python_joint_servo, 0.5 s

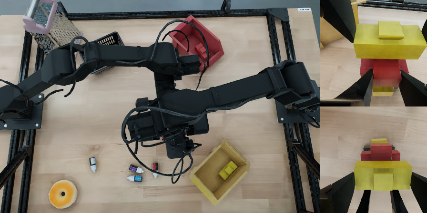R joints 14 128 117 -79 0 -83, -92 -33 114, 0 -1 -100, -10 99 -1, 58. L joints 10 145 120 -69 58 96, -67 -30 74, -84 -9 -53, -11 99 0, 26. Camera -201 -2 802, 25 0 -97, -3 -100 -1
right.servo_j([0.251, 2.237, 2.043, -1.378, 0.004, -1.454])
right.gripper.move(0.058)
left.servo_j([0.180, 2.533, 2.092, -1.210, 1.012, 1.669])
left.gripper.move(0.026)

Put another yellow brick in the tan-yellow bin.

right.servo_j([0.250, 2.253, 2.164, -1.479, 0.004, -1.453])
right.gripper.move(0.046)
left.servo_j([0.180, 2.534, 2.086, -1.205, 1.007, 1.669])
left.gripper.move(0.014)
